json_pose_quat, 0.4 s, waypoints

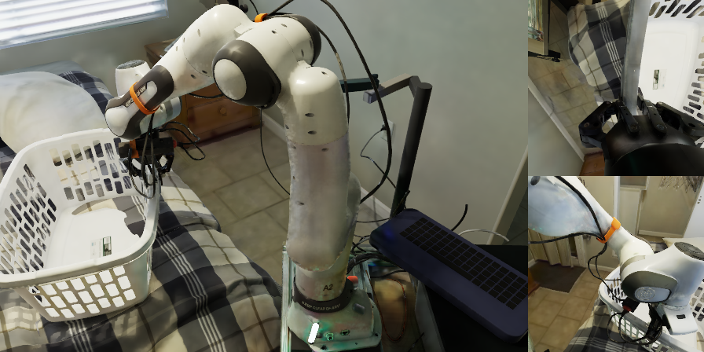R 451 -314 197, -2 3 -100, 96 26 -2, 32. Camera 84 680 980, 5 -80 -60, -100 -6 0
{"arm": {"position": [0.451, -0.314, 0.197], "rotation": [0.018, -0.607, -0.794, -0.003], "gripper": 0.032}}

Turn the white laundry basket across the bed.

{"arm": {"position": [0.414, -0.189, 0.209], "rotation": [0.004, -0.782, -0.623, -0.001], "gripper": 0.000}}
